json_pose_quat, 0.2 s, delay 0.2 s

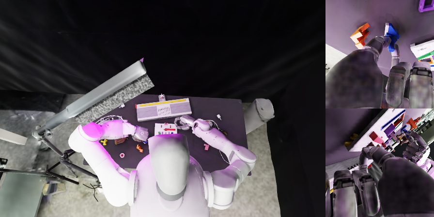R 426 -53 39, -15 65 -74, -98 -22 0, 0, tips -36 -93 190, -39 -97 191, -26 -79 97, -5 -80 91, 14 -85 82. L 305 173 43, -2 -4 -100, 10 -99 4, 9, tips -38 92 189, -39 111 190, -22 83 95, -3 85 90, 15 90 78. Camera 7 29 1301, 40 1 -91, 1 -100 -1
{"right": {"position": [0.426, -0.053, 0.039], "rotation": [0.224, -0.729, 0.584, 0.280], "gripper": 0.000, "thumb": [-0.036, -0.093, 0.190], "index": [-0.039, -0.097, 0.191], "middle": [-0.026, -0.079, 0.097], "ring": [-0.005, -0.080, 0.091], "little": [0.014, -0.085, 0.082]}, "left": {"position": [0.305, 0.173, 0.043], "rotation": [0.020, 0.998, 0.051, -0.013], "gripper": 0.009, "thumb": [-0.038, 0.092, 0.189], "index": [-0.039, 0.111, 0.190], "middle": [-0.022, 0.083, 0.095], "ring": [-0.003, 0.085, 0.090], "little": [0.015, 0.090, 0.078]}}

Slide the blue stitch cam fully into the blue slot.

{"right": {"rotation": [0.224, -0.729, 0.584, 0.279]}, "left": {"position": [0.283, 0.098, 0.108], "rotation": [0.045, 0.993, 0.102, -0.028], "gripper": 0.000}}
